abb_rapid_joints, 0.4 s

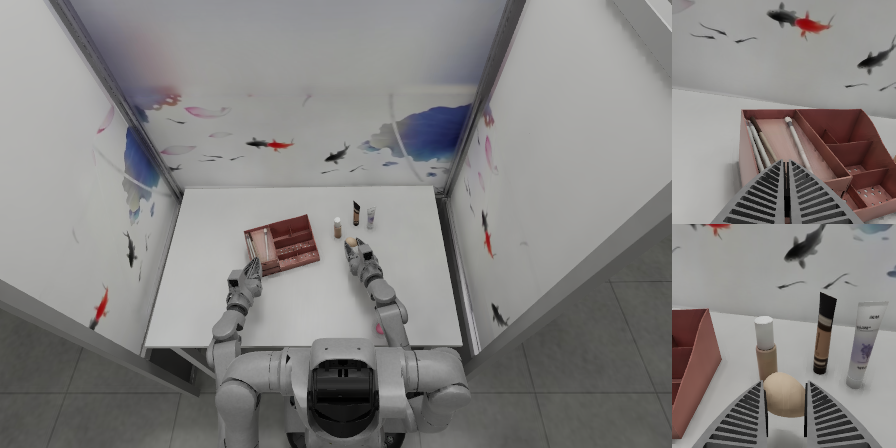R joints -88 0 -18 -134 -6 -51 4, 553 -35 85, 86 28 -42, 30 -95 -3, 38. L joints 112 3 -26 -149 -25 43 -12, 462 317 119, 92 -8 -37, -3 -99 14, 2. Camera -183 -6 1360, 54 2 -84, 0 -100 -3
T_ROB_R: MoveAbsJ [-88.4,0.0,-18.0,-134.4,-6.3,-51.2,3.9], vmax, fine, tool0;
T_ROB_R: g_MoveTo 38.1;
T_ROB_L: MoveAbsJ [111.6,3.5,-26.3,-148.9,-24.7,43.5,-12.0], vmax, fine, tool0;
T_ROB_L: g_MoveTo 1.5;

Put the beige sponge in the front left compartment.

T_ROB_R: MoveAbsJ [-87.5,1.7,-21.8,-133.6,-5.8,-52.1,4.2], vmax, fine, tool0;
T_ROB_R: g_MoveTo 31.9;
T_ROB_L: g_MoveTo 1.9;
